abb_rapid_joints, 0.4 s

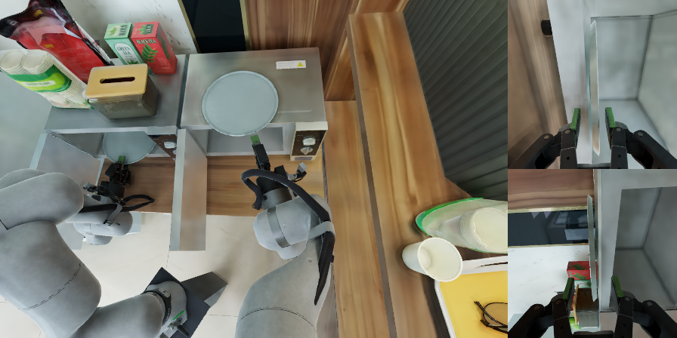R joints 27 17 2 -124 153 126 -71, 605 206 302, 63 78 2, 0 2 -100, 48. L joints 52 42 21 -137 -142 86 79, 324 720 69, 88 47 -3, 3 2 100, 32. Camera 366 -9 956, 24 25 -94, 55 -83 -8
T_ROB_R: MoveAbsJ [27.1,16.7,2.2,-123.8,152.8,125.5,-71.1], vmax, fine, tool0;
T_ROB_R: g_MoveTo 48.4;
T_ROB_L: MoveAbsJ [51.5,42.2,20.7,-136.8,-141.7,85.6,79.2], vmax, fine, tool0;
T_ROB_L: g_MoveTo 32.2;

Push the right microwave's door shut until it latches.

T_ROB_R: MoveAbsJ [26.7,16.4,2.2,-124.3,151.7,124.7,-71.1], vmax, fine, tool0;
